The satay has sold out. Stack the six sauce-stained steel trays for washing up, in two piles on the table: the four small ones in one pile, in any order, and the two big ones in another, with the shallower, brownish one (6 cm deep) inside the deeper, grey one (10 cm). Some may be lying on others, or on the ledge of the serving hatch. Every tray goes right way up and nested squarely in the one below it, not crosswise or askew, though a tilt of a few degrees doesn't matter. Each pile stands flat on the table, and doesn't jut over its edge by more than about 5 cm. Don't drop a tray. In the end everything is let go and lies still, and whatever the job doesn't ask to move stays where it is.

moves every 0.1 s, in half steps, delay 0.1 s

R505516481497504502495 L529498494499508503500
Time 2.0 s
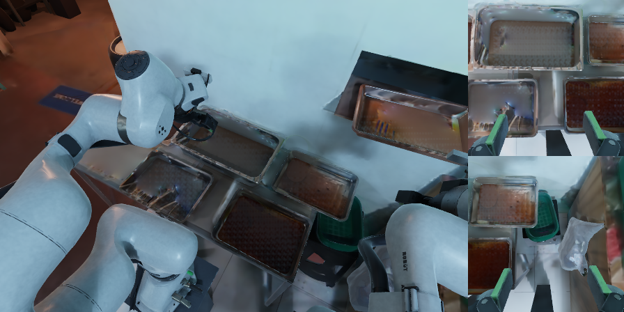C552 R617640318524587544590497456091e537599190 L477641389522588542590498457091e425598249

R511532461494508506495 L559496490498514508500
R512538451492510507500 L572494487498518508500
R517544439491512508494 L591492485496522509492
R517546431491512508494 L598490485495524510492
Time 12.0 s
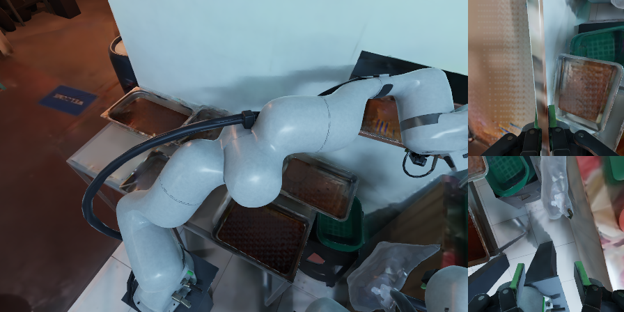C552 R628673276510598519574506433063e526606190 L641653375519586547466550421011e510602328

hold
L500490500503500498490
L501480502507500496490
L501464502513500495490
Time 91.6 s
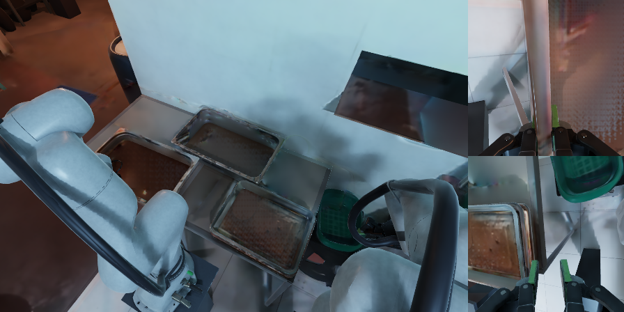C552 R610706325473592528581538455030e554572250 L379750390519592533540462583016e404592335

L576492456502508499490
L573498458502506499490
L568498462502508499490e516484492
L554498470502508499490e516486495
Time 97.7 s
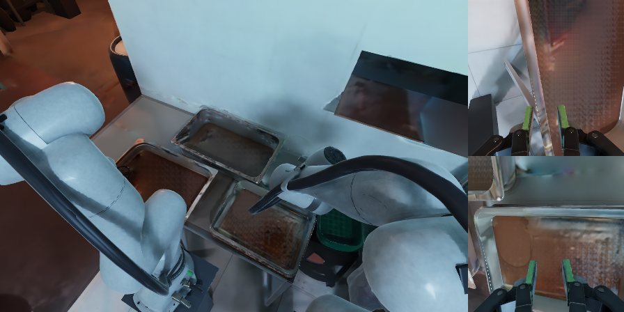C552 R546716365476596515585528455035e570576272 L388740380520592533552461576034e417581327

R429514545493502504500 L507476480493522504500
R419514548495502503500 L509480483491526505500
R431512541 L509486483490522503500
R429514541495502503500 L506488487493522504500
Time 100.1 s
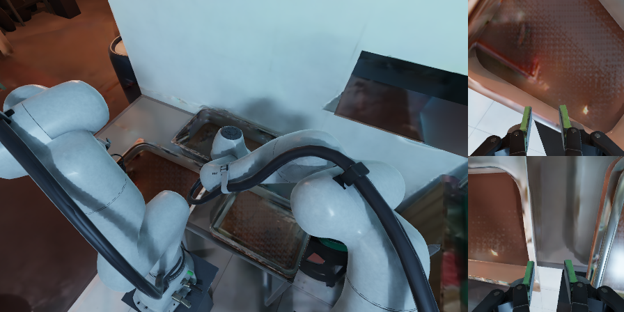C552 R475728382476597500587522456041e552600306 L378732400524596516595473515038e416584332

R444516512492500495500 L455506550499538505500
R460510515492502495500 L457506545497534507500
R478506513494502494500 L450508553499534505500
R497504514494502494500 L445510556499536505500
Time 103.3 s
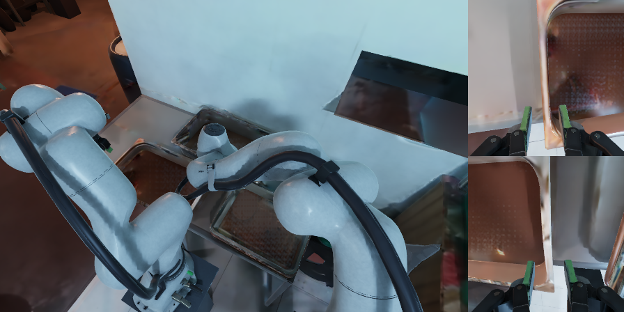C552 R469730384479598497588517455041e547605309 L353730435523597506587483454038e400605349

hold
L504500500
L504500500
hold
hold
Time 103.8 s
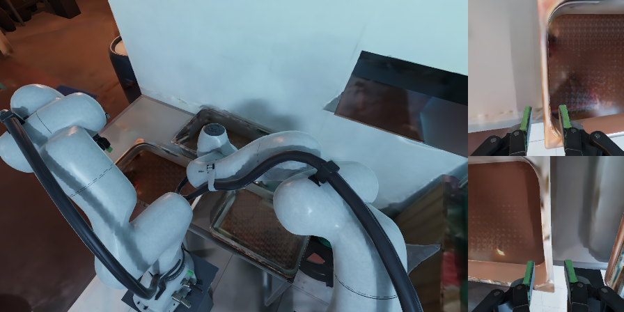C552 R469730384479598497588517455041e547605309 L354730435523597506587482455038e400606349

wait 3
R496522500 L508524502
R492546502 L515546505
R486574504 L522572510
R484596508 L524592516
R481590511 L516584519
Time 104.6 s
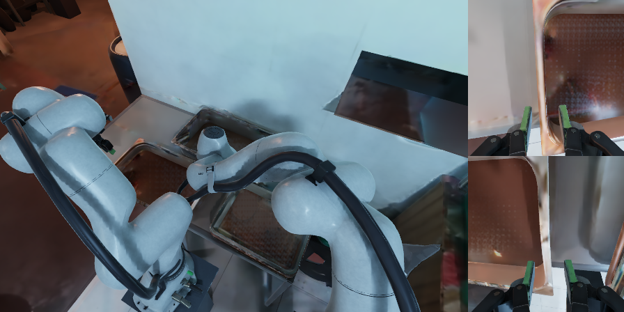C552 R468736383479598496588517456041e546608310 L357737435525597505587480455038e399608350

R479592515 L514584520
R477590516 L512582521503498505500
R479584515 L508574521503498505500
R480580514 L505570520503498505500
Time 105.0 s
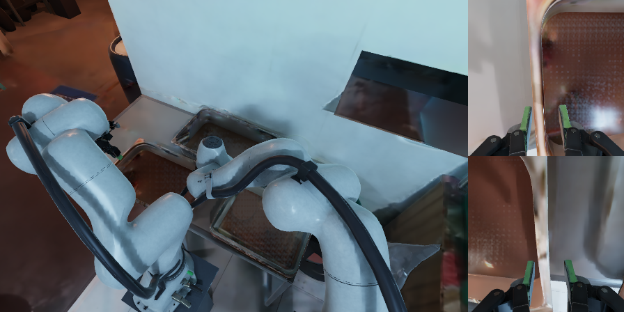C552 R466749382479598496588517456041e542616314 L361750436526596505587479455038e397615354

R485558514 L497548518503498505500
R489536513 L491528517504498507500
R492520514 L487512517502498508500
R497510514 L486504515502500508500
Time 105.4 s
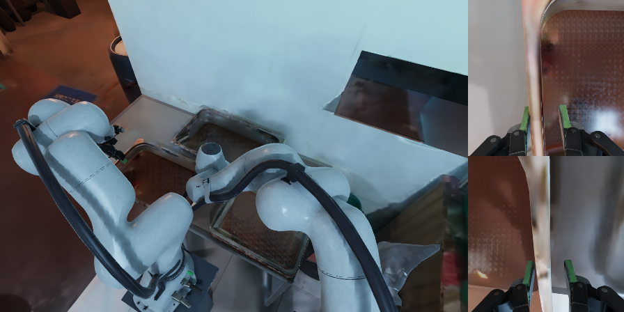C552 R465754383479598496588517456041e541620316 L362754436526596506587479455038e396617355

R497510511503502501460 L486502515501500506462
R499510510503502501460 L487504513501500506462
R499512505500502500462 L489506509501500506465
R498510504500502500472 L491506505500500504476
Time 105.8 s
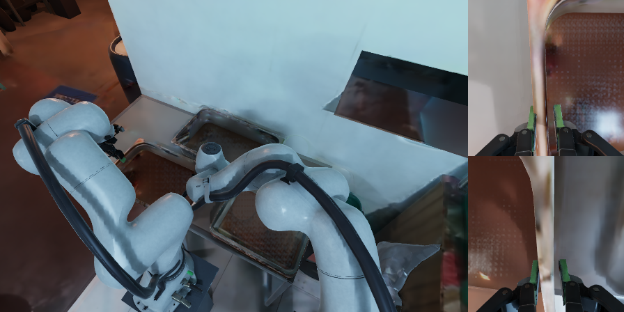C552 R465754384479598497588518455018e540621316 L361754438524597507587482455017e396618355

R499506503500500500482 L498506501501500502483
R499506503500500500483 L498506501500500500483
R498506501500500500483 L500506500500500500483
R498506501 L499506498
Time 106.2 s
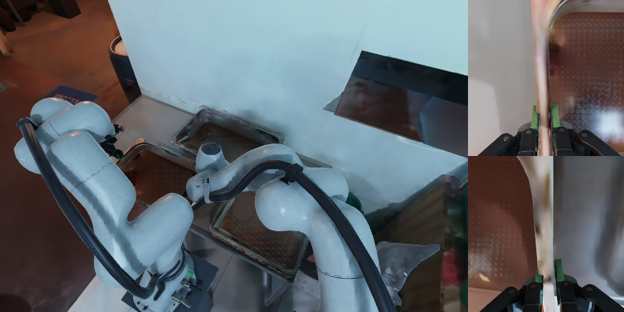C552 R464754384479598497588518455017e540621316 L360754438523597507587482455017e397617356

R498506501 L499506498
R498506501 L499506498
R498506501 L499506498
R500506500 L499506498
R500494500 L499494498
R499482498 L498484497
R497462495 L496462493
R495440491 L494440490
R494426490 L493426488
R495412487 L493412485
R499416487 L498416485
R505426485 L504426484
R510438482 L508440481
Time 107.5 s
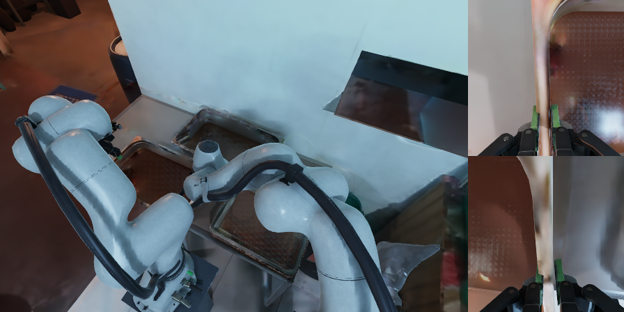C552 R462750385478598498588518455017e540619315 L358749439522597507588484455017e397615355

R512448481 L512450481
R512454481 L511454484
R509462488 L510458489
R507474496 L508464498
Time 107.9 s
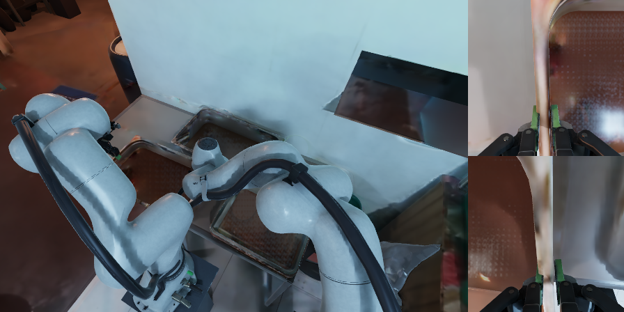C552 R463744382479598497588517455017e541615313 L359745436523597506588482455017e398612353

R504486500 L504476502
R502498503 L503490505
R499506503 L500500507
R498508504 L497506507
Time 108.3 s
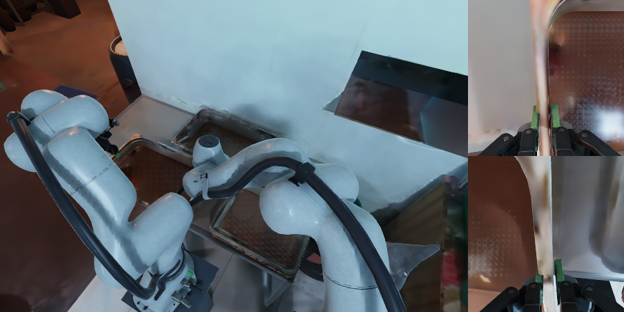C552 R464742382479598497587517455017e542613312 L360742436523597506587482455017e399609352

R495508503 L497506507
R495508503 L495506508
R495508503 L495506508
R493506504 L495506508
R493506504 L495506508
R493506504 L493504509
R494504506 L495504510
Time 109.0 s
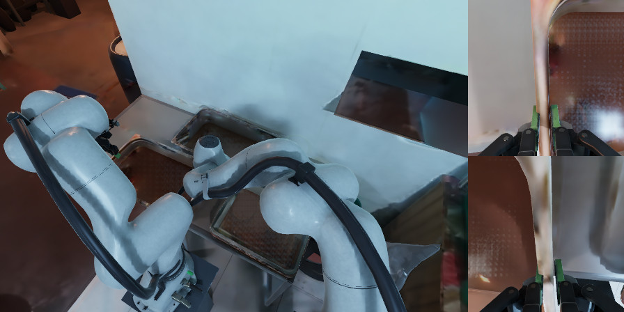C552 R464743382479598496588517455017e542613312 L360743435524597506587481455017e399610352

R494502506 L495504510
R494500506 L496502509
R495498503 L495502508
R497496502 L496502505
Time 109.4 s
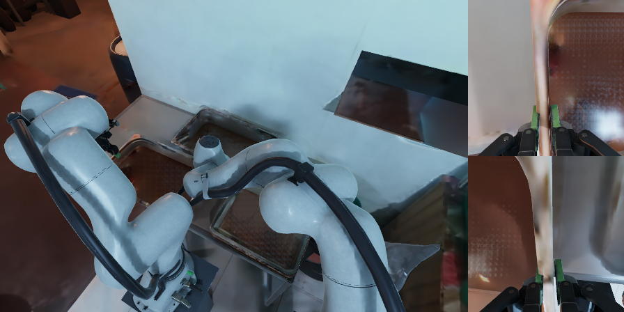C552 R464744382479598496588517455017e541614312 L360743436524597507587482455017e399610352

R498496501 L497502502
R500496500
R500496500
R500496500
R500496500
R500496500
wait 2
R501466497 L500470496
R501436495 L500438493
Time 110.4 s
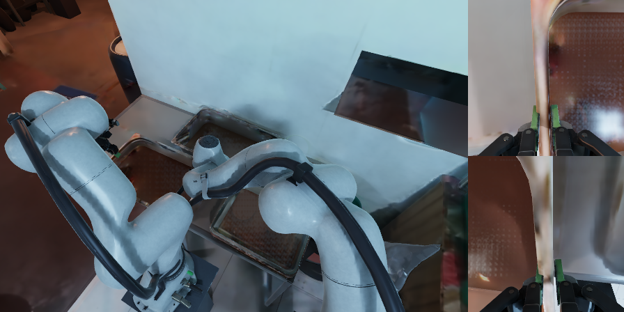C552 R463743383478598497588518455017e542612312 L359742437523597507587482455017e399609352

R515400498 L514400496
R530372496 L530370496
R563374504 L563368504
R595388511 L593382507
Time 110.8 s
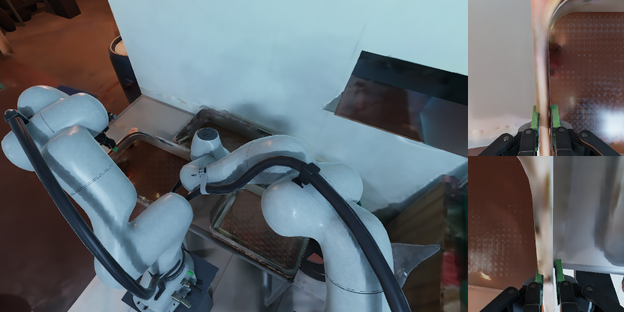C552 R464727386478597499587519455017e545606308 L361727441523597509587484453017e403604350

R611426515496502498490 L609418511495500499490
R617460516 L614450511493500500490
R605484512 L602474506493500500490
R597498514 L595486506493500500490
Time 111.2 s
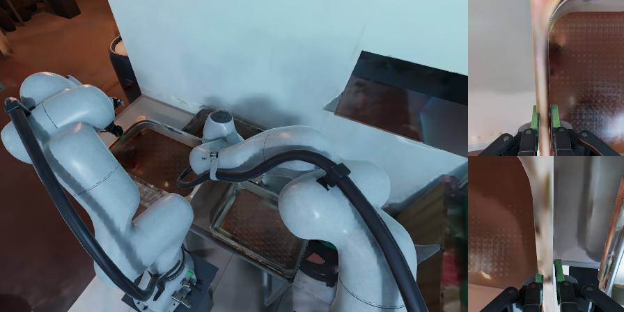C552 R477719391478598499587519455017e550600305 L375720447524597509586483452017e408599350

R594502516 L590490509
R587502517 L583488511
R588502522 L586486518
R590500525496502500490 L588486522
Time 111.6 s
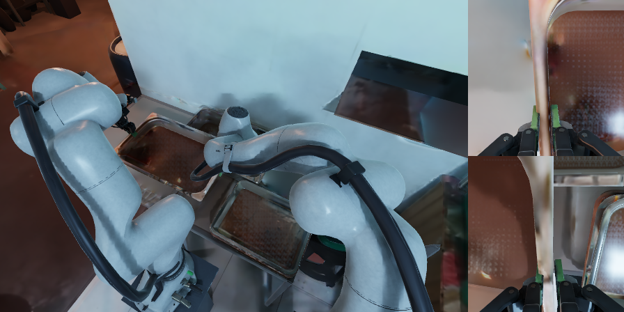C552 R489720396478598499587519454017e555599306 L387720452525596507585481451017e412598352

R585500526 L583486522
R587500532 L584486527498496504490
R587500536 L583488529498496504490
R583500537 L576488529498496504490
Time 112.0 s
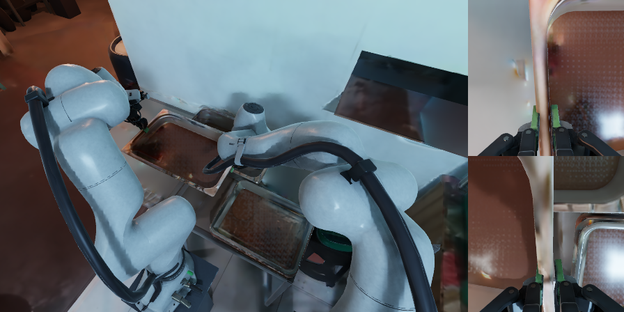C552 R502719401478597499586519454017e560600307 L400720458526596507585481451017e416598355

R580502540 L576490534498496504490
R579506546 L575492539499496505490
R573508547 L570494542499496505490
R573512552496502500490 L571496548
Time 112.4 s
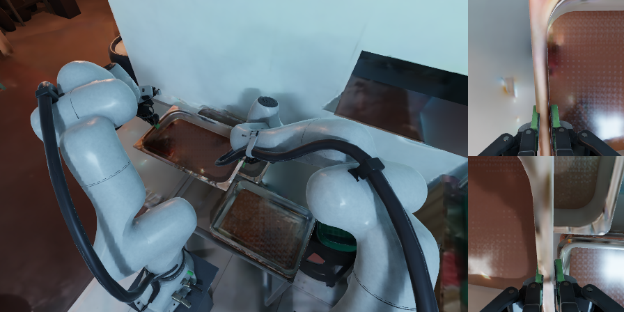C552 R515718408479598499587519454017e564601308 L413718465526596507585481451017e420599358

R574512553 L571500553
R569514552 L568502550
R570514554 L570504554496498505490
R571516556 L571504556496498505490
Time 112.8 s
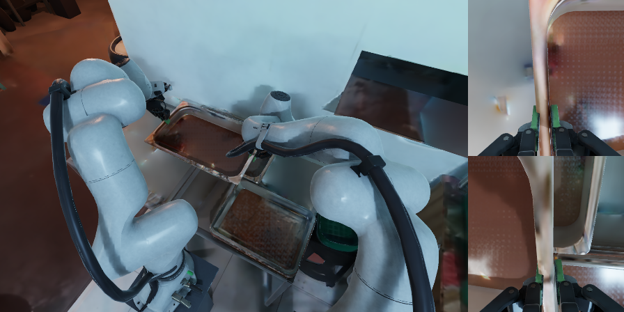C552 R526718415479598500587518453017e567604310 L424718472526596508585481450017e424601362

R568516555 L567504553496498505490
R567518553 L566508551496498505490
R562520549495502503490 L561510547496498505490e534534538
R555522544 L553510541493498504490e532532534
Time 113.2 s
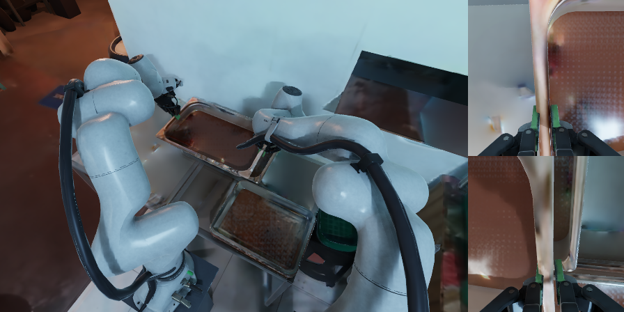C552 R536719422479598499586518453017e570609314 L435719480526596509584482450017e427605367

R546522538 L543510533493498504490
R534518529 L530508522493498504490
R526520524 L521510515493498504490
R523520519 L516512511493496504490
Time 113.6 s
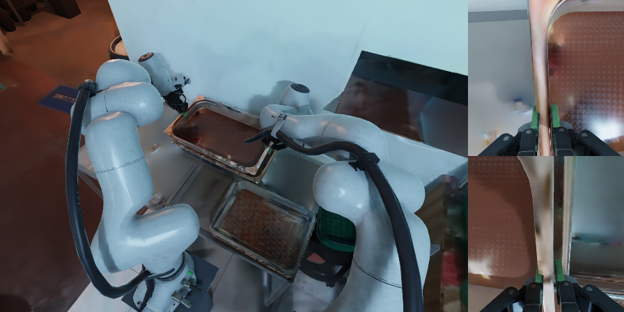C552 R541721426478598499586519452017e571613316 L440720485526596509584482449017e430608370

R521522515 L514512508493496504490
R521522515 L515512505493496504490
R522522513 L515512505493496504490
R522522513 L515510502493498504490
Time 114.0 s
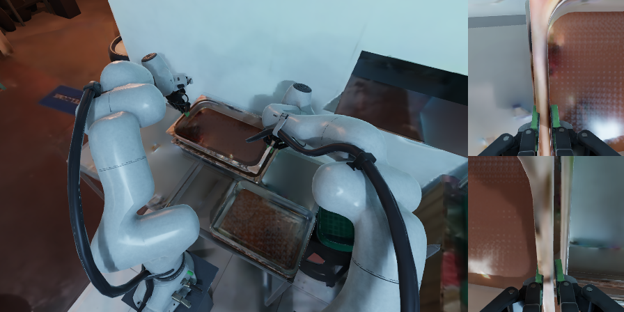C552 R543722428478598499586519452017e572615317 L442722486526596509584482449017e431610372

R521522511 L515510502493498504490
R518520510 L512508500494498506490
R513518506 L508506498494498506490
R511516503 L504504495494498506490
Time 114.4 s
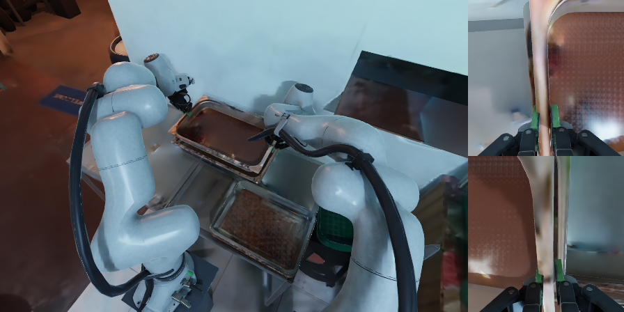C552 R545723429478598499586519452017e572617318 L444723488526596509584482449017e431612373

R508514502 L503502493494498506490
R508512502 L502502492494498506490
R507512500 L502500492494498506490
R507510500 L500500493494498506490
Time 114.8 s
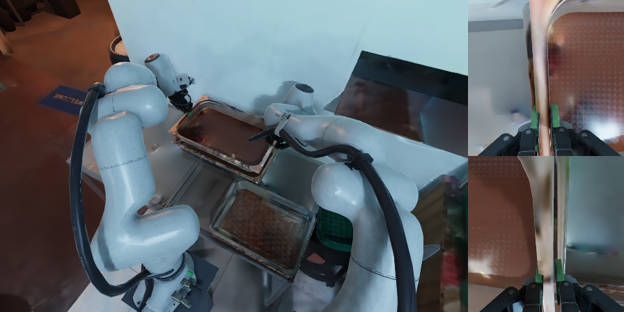C552 R545724429478598498586519452017e572618318 L444723488526596508584482450017e432612373

R505508501 L500500493495498503490
R503504501 L499500494
L498498497
L496498498
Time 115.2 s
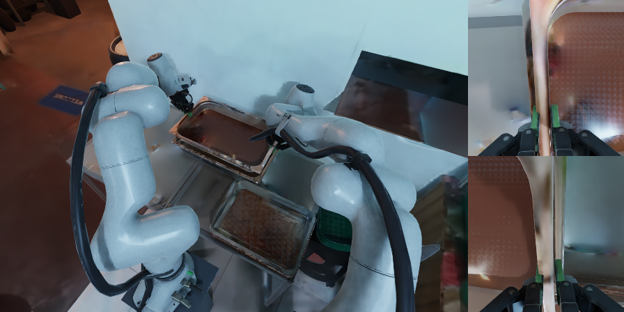C552 R546725429478597497586518452017e573619319 L444723487524597507585482451017e432612373

hold
hold
hold
hold
